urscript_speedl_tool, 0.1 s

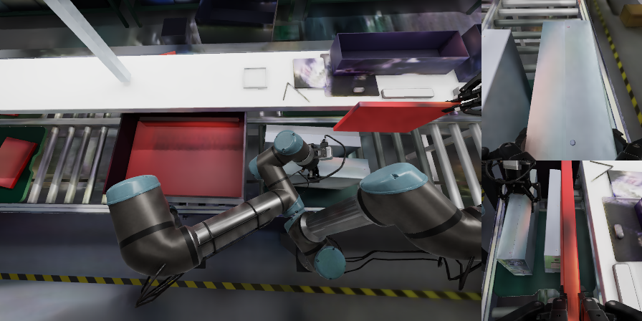R 598 535 325, -43 89 12, 7 -10 99, 14. L 285 789 207, 57 82 -5, -8 -1 -100, 86. Camera 1039, -5 95 29, 100 5 0

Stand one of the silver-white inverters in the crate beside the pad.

speedl(in_tool([0.000, 0.000, 0.000, 0.00, 0.00, 0.00]), a=5) # right
rq_move(255) # right
speedl(in_tool([0.005, 0.001, -0.005, 0.00, 0.00, 0.00]), a=5) # left
rq_move(122) # left
